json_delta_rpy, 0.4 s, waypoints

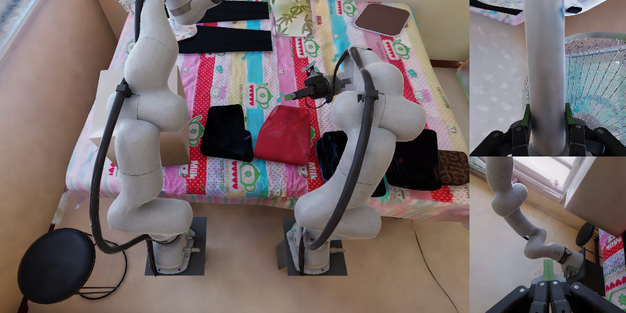R 471 -182 346, -38 92 9, 44 26 -86, 0. L 861 308 533, 68 64 -37, -69 72 -3, 43. Camera -195 35 1133, 45 -1 -89, 0 -100 1

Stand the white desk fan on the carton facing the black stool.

{"right": {"position": {"x": -0.1, "y": 0.1, "z": 0.0}, "rotation": {"roll": 0.0, "pitch": 0.0, "yaw": 0.1}}, "left": {"position": {"x": -97.1, "y": 37.7, "z": 69.1}, "rotation": {"roll": 0.5, "pitch": 2.4, "yaw": 15.7}, "grip": 0.04}}
